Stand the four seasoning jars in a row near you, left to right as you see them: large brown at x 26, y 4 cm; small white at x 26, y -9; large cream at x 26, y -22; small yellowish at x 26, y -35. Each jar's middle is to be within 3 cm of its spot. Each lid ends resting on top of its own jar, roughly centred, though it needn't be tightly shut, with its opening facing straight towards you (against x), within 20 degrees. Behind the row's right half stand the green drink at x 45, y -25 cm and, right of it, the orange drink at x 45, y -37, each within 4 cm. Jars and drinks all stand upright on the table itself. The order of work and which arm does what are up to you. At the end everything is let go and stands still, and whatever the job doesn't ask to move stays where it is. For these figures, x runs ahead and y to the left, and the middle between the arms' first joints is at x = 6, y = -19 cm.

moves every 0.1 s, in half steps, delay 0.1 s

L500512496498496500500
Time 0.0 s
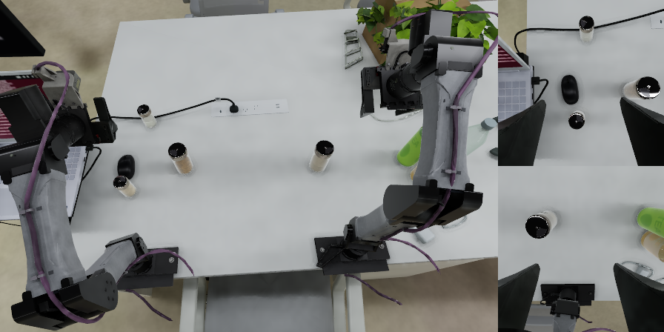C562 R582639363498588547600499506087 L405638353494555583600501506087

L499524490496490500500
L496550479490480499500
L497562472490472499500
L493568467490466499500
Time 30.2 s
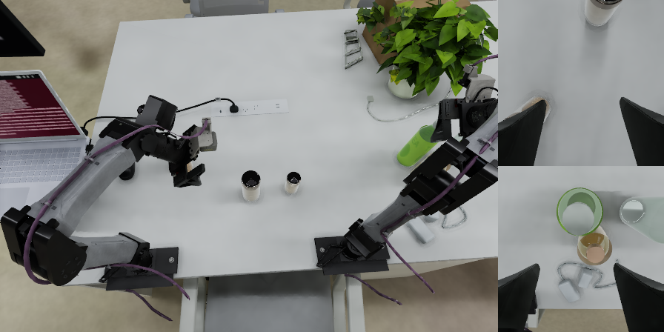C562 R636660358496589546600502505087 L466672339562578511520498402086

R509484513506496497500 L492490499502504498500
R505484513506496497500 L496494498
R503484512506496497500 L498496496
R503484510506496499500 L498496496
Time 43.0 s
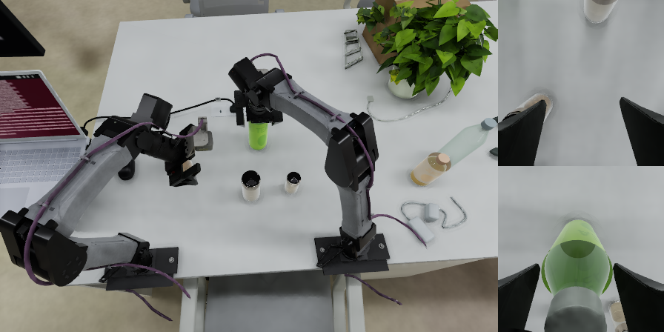C562 R507681385498587549600498506086 L464671339562577511518499402086

R503436470
R498414466
R494400461507500507500
R497406468509502509500
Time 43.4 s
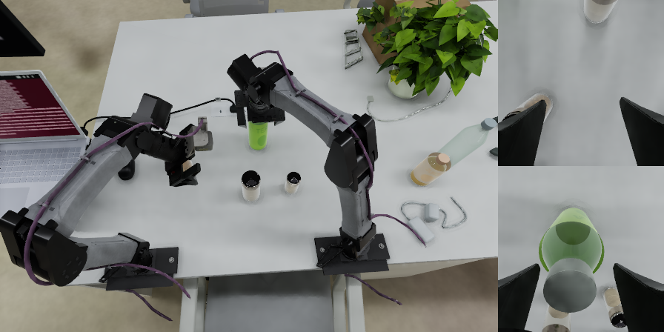C562 R508674380501589545600495508086 L464671339562577511518499402086

R505416472509504509500
R523430474509506509500
R537440472509508507500
R560450464512512505500
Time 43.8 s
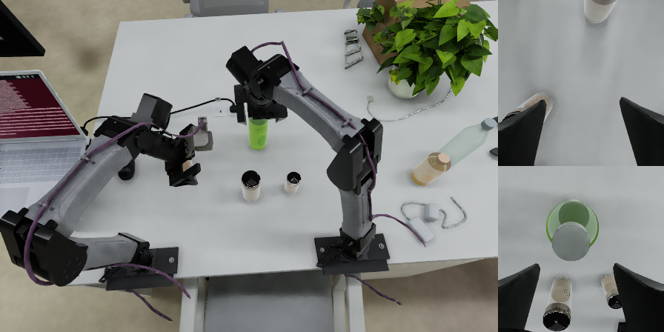C562 R509664377499588548600497507086 L464671339562577511518499402086

R581464460510514503500
R588480463508516503500
R594488470508518503500
R598496472508520501500
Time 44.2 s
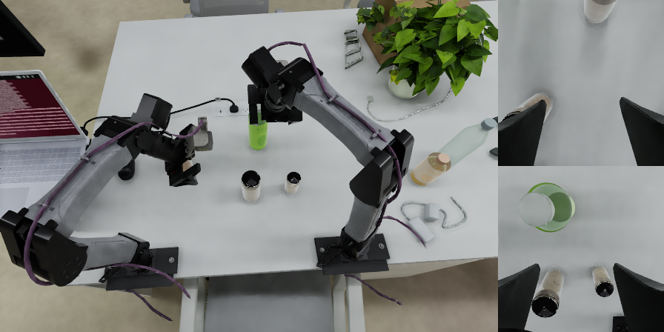C562 R521660371501586552600498501086 L464671339562577511518499402086

R598500472508518501500
R596502472508518501500
R598504472508516499500
R596506472508516499500
